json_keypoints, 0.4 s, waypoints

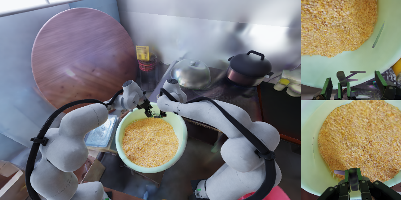R 475 -110 713, 0 17 -99, -100 0 0, 18. L 506 -39 724, -1 -42 -91, 100 -2 0, 87. Camera -107 -1 1517, 69 -3 -73, -8 -100 -3
{"right": {"points": [475.6, -130.0, 831.7, 494.3, -110.0, 713.3, 456.0, -110.0, 713.5]}, "left": {"points": [506.3, 11.5, 833.0, 559.3, -39.9, 724.2, 451.9, -38.1, 724.1]}}

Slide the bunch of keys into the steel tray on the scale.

{"right": {"points": [477.3, -129.8, 831.0, 486.7, -109.7, 712.7, 466.5, -109.7, 712.8]}, "left": {"points": [503.0, -2.0, 822.2, 556.4, -52.8, 713.3, 449.0, -52.0, 713.2]}}
